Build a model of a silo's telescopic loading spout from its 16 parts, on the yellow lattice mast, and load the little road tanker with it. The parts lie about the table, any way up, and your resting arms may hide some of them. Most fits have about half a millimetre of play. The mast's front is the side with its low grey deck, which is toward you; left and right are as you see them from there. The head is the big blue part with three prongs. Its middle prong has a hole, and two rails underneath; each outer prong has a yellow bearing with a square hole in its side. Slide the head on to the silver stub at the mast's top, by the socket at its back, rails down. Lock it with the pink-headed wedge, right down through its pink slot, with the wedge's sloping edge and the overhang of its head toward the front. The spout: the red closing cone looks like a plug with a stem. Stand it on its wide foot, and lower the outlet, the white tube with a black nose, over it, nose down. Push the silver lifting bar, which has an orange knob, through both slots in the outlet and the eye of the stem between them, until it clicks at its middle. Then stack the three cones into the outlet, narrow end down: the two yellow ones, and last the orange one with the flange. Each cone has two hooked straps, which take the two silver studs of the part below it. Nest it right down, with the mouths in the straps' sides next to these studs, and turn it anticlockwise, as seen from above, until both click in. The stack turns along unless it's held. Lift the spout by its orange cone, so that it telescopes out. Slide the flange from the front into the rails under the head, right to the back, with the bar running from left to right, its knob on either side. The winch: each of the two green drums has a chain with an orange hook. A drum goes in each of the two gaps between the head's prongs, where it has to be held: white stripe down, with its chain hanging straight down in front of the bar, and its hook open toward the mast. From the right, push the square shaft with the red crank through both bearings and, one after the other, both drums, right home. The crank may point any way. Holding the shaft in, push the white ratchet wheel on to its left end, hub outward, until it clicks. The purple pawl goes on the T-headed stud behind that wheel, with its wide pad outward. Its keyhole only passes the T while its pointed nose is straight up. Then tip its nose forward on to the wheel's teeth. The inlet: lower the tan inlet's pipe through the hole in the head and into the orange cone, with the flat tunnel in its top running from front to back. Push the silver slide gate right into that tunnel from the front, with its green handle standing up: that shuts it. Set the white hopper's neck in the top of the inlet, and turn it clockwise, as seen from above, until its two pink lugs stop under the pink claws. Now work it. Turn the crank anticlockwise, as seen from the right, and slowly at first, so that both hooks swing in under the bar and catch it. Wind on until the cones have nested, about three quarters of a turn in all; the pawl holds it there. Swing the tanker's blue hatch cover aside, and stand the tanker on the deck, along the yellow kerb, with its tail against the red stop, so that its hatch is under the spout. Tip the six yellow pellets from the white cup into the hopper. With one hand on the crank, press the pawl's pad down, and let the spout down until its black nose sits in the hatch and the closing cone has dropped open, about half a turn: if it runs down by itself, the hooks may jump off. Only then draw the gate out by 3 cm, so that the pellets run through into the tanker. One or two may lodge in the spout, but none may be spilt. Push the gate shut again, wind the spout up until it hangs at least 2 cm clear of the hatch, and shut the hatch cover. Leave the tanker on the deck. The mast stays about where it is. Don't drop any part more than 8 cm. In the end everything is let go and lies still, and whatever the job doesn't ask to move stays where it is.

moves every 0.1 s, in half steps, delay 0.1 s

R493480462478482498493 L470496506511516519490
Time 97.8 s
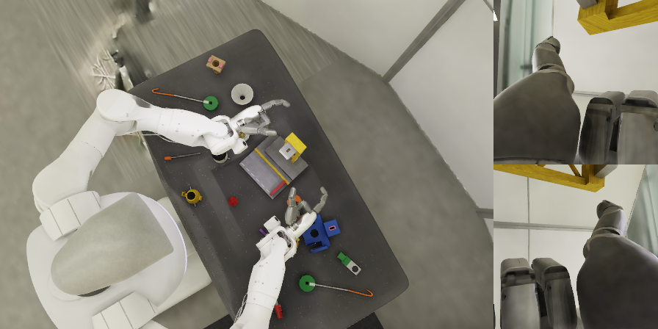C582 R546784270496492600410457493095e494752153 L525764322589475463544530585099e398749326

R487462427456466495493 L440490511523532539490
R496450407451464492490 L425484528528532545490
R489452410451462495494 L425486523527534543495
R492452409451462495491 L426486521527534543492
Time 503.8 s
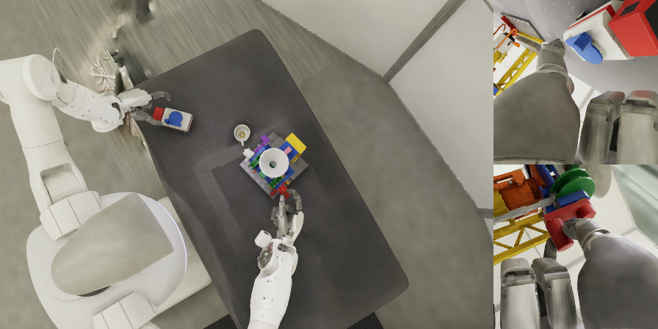C582 R528771266466464587448430451016e497740147 L419807345554582481528504596084e367694327

L491504503
L491504503
L492504502
L492504502502498501500
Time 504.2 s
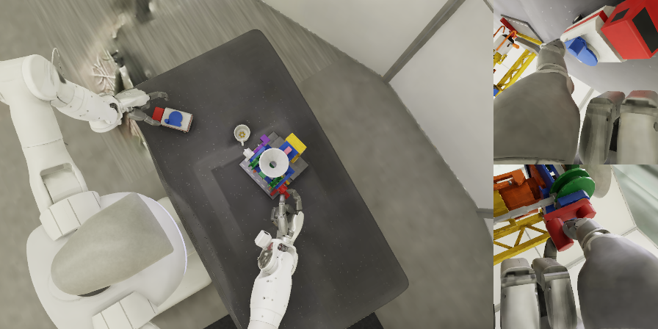C582 R528771266466464587448430451016e497740147 L417808345554582482528503596084e366695328

L492504502
L492504502
L493504503
L493504503
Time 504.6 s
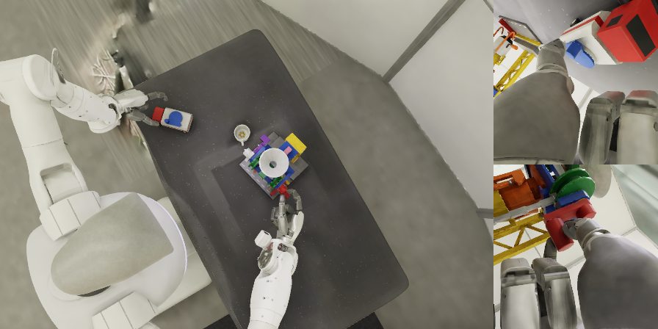C582 R528771266466464587448430451016e497740147 L416808345554582482527503596085e365696328

L492504502503500499500
L492502502
L492502502
L493504503
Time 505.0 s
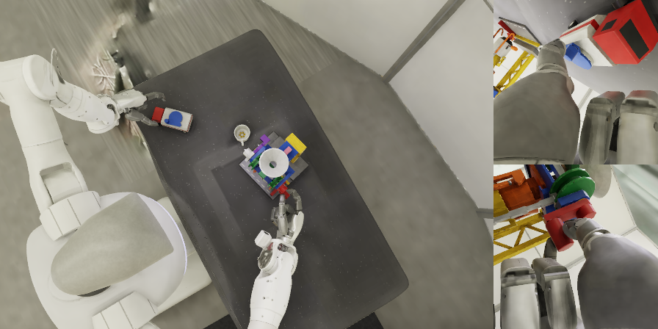C582 R528771266466464587448430451016e497740147 L415809345554582483527502596085e365697328

L493504503
L496502502
hold
hold
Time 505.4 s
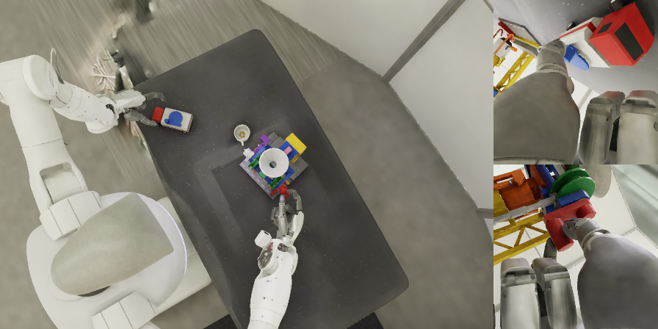C582 R528771266466464587448430451016e497740147 L414810345554582483527502596085e364697328

hold
R503498502
R507498507
R511496509
R511496509
R511494509
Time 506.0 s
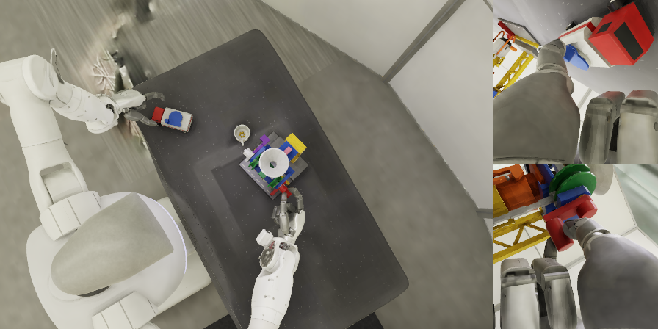C582 R530771267466465587448430451016e498740149 L414810346554582483527502596085e364697328

R508494510
R508492510
R509492508
R509492508
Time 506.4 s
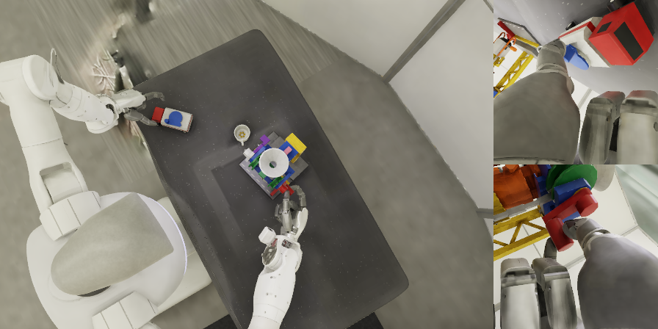C582 R532770269466465587448430451016e498740150 L414810346554582483527502596085e364697328

R507490507
R506490506
R507490507
R507488507
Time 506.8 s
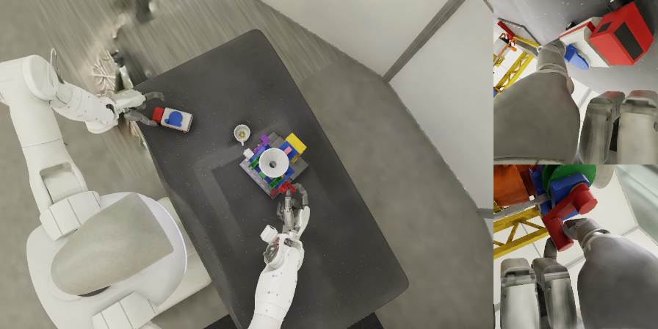C582 R533769270466465587448430451016e499740152 L414810346554582483527502596085e364697328

R506488506
R506488506
R506486506
R504486505
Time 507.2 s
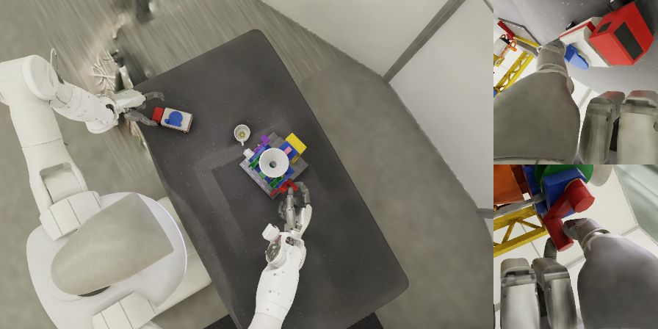C582 R534768271466465587448430451016e499739152 L414810346554582483527502596085e364697328

R504486505
R504484505
R504484505
R502484504
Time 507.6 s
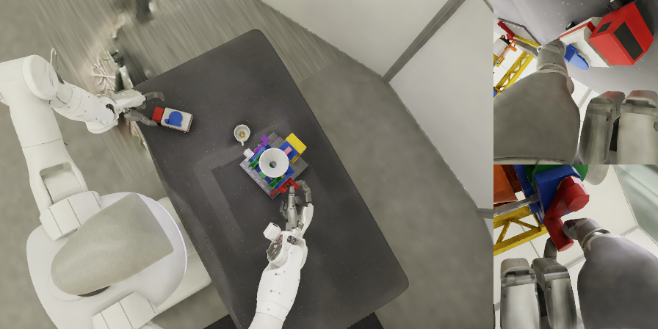C582 R535766272466465587448430452016e499739153 L414810346554582483527502596085e364697328

R503484502
R502484501
R501482503
R501482503
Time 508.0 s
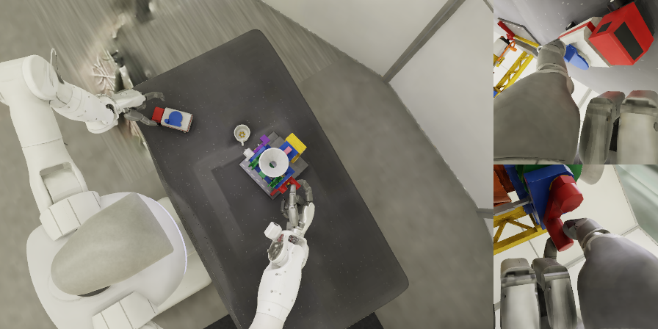C582 R536764272466465587448430452016e499738153 L414810346554582483527502596085e364697328

R500482500
R500484500
R500484500
R498484499
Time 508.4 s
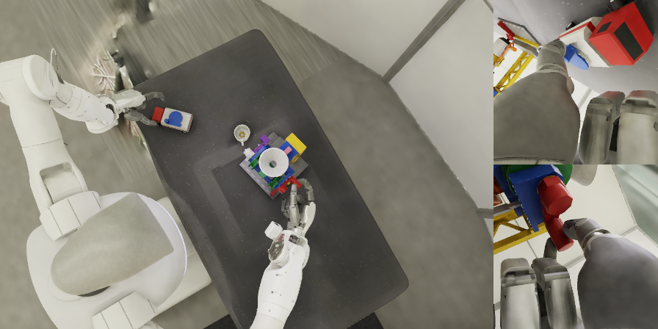C582 R536761273466465587448430452016e499737152 L414810346554582483527502596085e364697328

R497486498
R498492499
hold
hold
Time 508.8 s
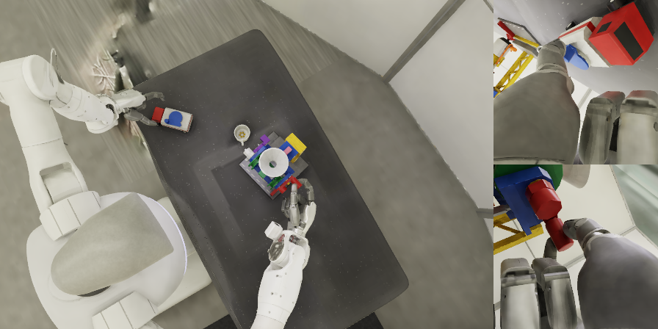C582 R536759273466465587448430451016e499736152 L414810346554582483527502596085e364697328

hold
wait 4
R497492501
R498486503
R497484501
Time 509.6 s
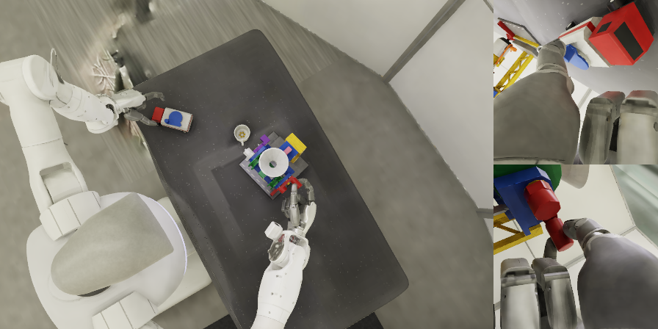C582 R536758273466465587448430451016e499736151 L414810346554582483527502596085e364697328

R495482497
R493482496
R493484496
R491482492
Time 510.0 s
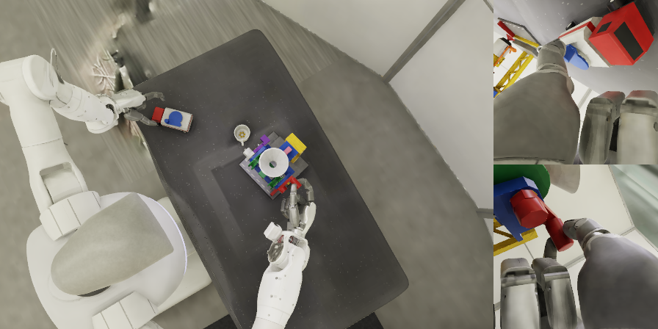C582 R535755272466465587448430451016e499735150 L414810346554582483527502596085e364697328

R488480490
R484482487
R484486485
R488490490
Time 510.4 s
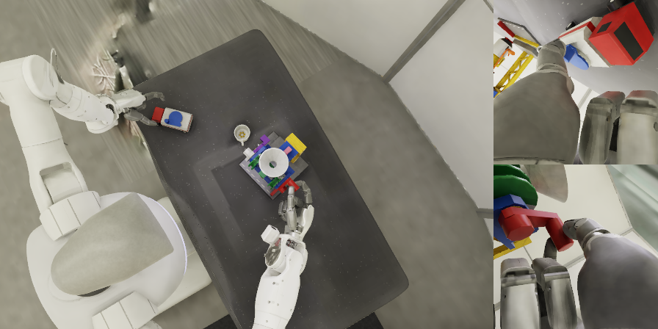C582 R533752270466464587448430451016e498733146 L414810346554582483527502596085e364697328

R493496493
R492498495
R492498495
R493498496
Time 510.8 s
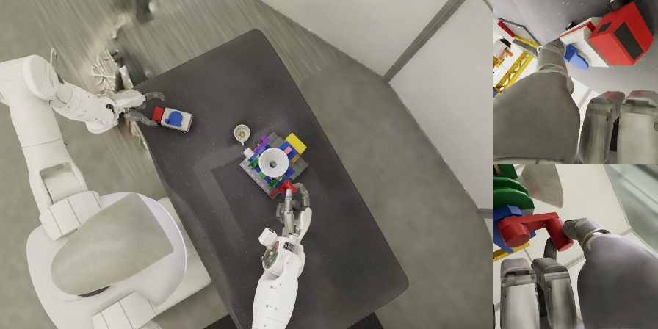C582 R531751268466464587448430451016e498732144 L414810346554582483527502596085e364697328

R493498496
R495498497
R495500497
R495500497
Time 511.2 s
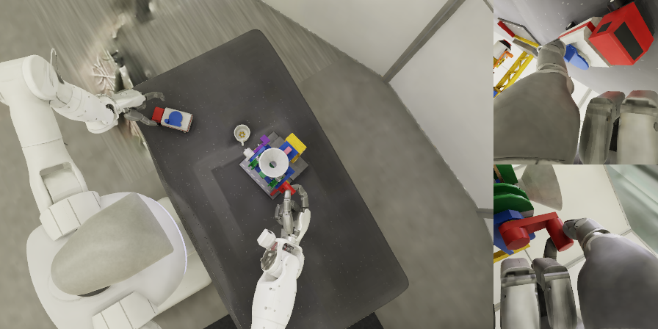C582 R530750267466464587448430451016e497732143 L414810346554582483527502596085e364697328

R493500496
R493500496
R493500496
R492500495
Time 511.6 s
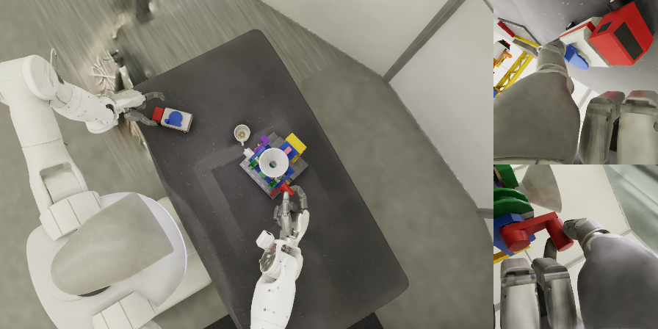C582 R529750266466464587448430451016e497732142 L414810346554582483527502596085e364697328

R493500496
hold
hold
hold
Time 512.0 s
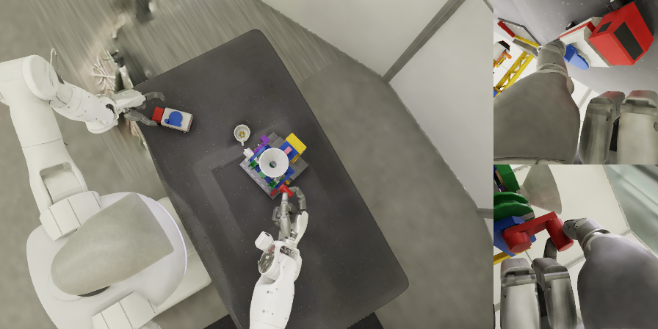C582 R528750265466464587448430451016e496732141 L414810346554582483527502596085e364697328

hold
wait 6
R491502492
R484504485
R485504486
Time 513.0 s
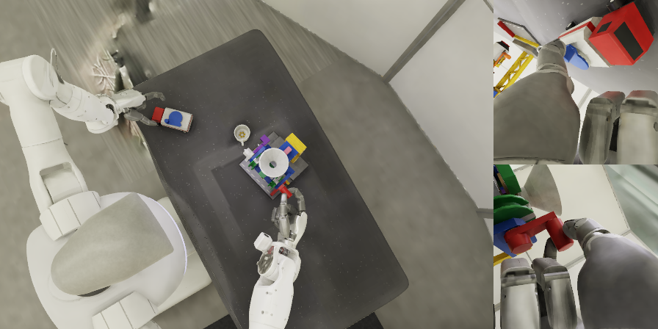C582 R527750264466464587448430451016e496732140 L414810346554582483527502596085e364697328

R489508488
R488510490
R488512490
R489510491
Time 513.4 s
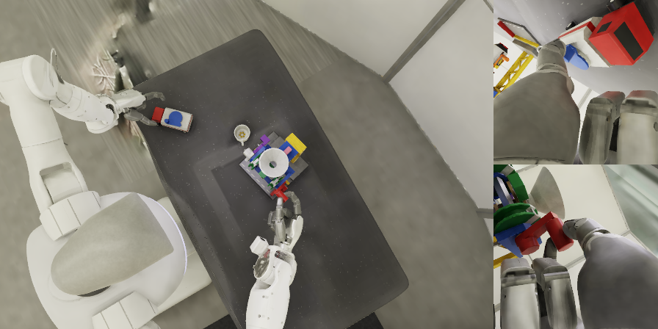C582 R524752262466464587448430451016e495732137 L414810346554582483527502596085e364697328

R493510493
R494512494
R493512496
R495510497
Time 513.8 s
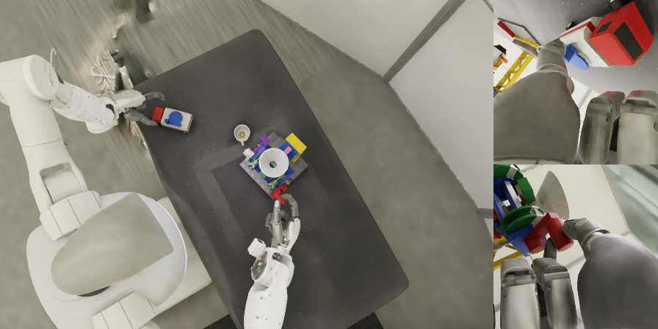C582 R523754260466464587448431451016e494732136 L414810346554582483527502596085e364697328

R495510497
R495510497
R497508498
R498506499
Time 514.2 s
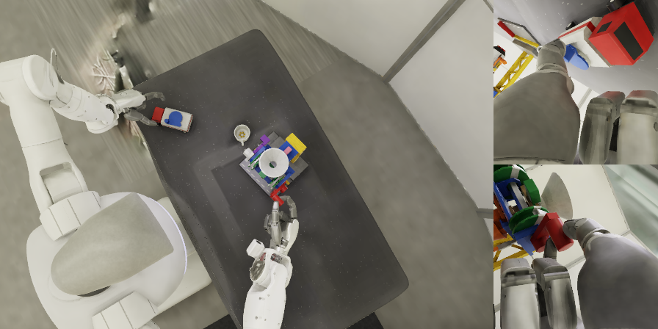C582 R522756259466464587448430451016e494733136 L414810346554582483527502596085e364697328

R498508499
R498508499
R500508500
R500508500
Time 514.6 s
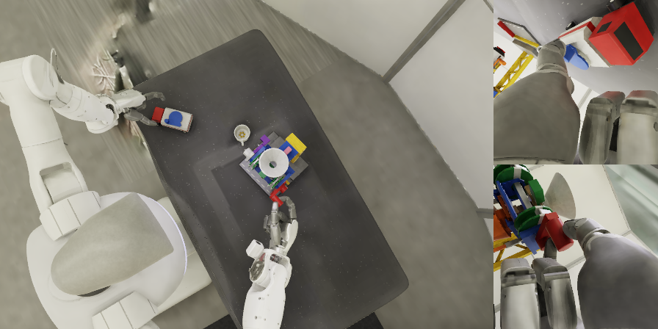C582 R522758259465464587448430451016e493733136 L414810346554582483527502596085e364697328

R499508502
R499508502
R500508500
R500506500
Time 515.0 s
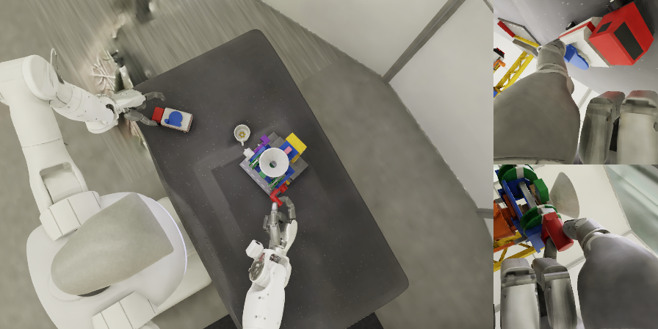C582 R521760259466465587448430451016e494734136 L414810346554582483527502596085e364697328

R500502500
hold
hold
hold
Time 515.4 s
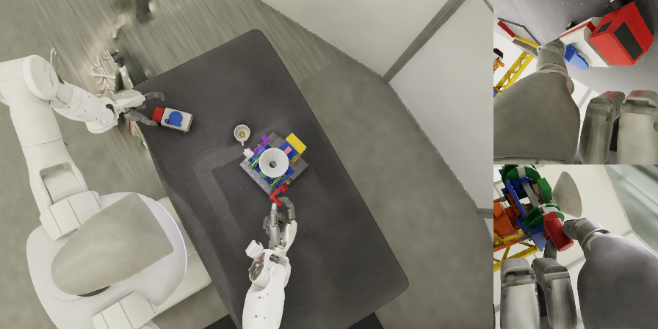C582 R521760259466465587448430451016e494734136 L414810346554582483527502596085e364697328

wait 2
R499500502
R499504502
R500506500
R498504499
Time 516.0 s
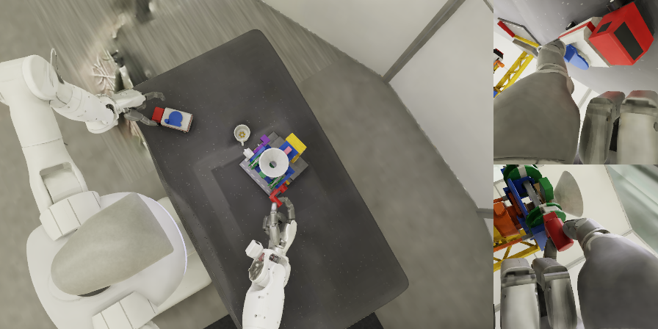C582 R521761259466465587448430451016e494734136 L414810346554582483527502596085e364697328

R500504500
R502506501
R499506502
hold
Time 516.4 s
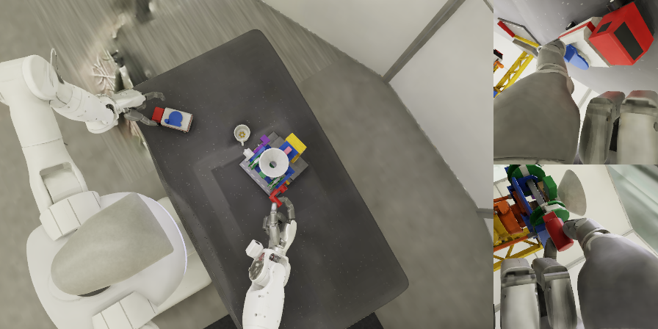C582 R521763259466465587448430451016e494735137 L414810346554582483527502596085e364697328

R502502501
R502504501
R501506503
hold
